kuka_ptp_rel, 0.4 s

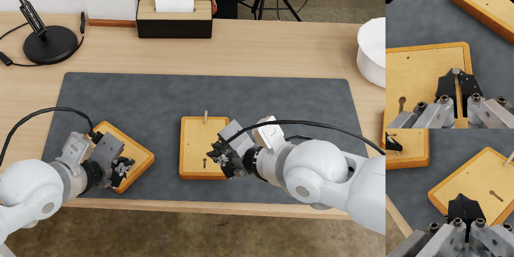R joints 31 46 -78 103 95 -20 11, 585 -6 89, 52 56 -65, 73 -68 0, 0. L joints -15 -26 65 -104 -82 26 -8, 590 168 46, 62 -40 -67, -58 -81 -6, 6. Camera 78 17 841, 61 2 -79, 3 -100 0

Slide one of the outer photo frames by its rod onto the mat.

R: PTP_REL {A1 -2.95, A2 5.89, A3 2.81, A4 -2.73, A5 -0.75, A6 -1.06, A7 1.07}
L: PTP_REL {A1 -0.83, A2 0.44, A3 -0.87, A4 -1.56, A5 -1.59, A6 1.72, A7 -1.20}
L: GRIP(29.6)
